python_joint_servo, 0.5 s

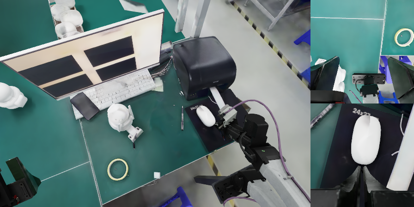R joints -16 50 18 -9 -21 -24, 254 -335 68, 78 14 -60, 25 -96 10, 5. L joints 11 86 108 -85 5 9, 282 354 303, 46 0 -89, 0 -100 0, 87. Camera 172 9 806, 36 -16 -92, -39 -92 1
right.servo_j([-0.286, 0.874, 0.316, -0.148, -0.368, -0.425])
right.gripper.move(0.005)
left.servo_j([0.188, 1.497, 1.879, -1.484, 0.087, 0.160])
left.gripper.move(0.087)

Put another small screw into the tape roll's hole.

right.servo_j([-0.281, 0.870, 0.318, -0.093, -0.372, -0.425])
right.gripper.move(0.000)
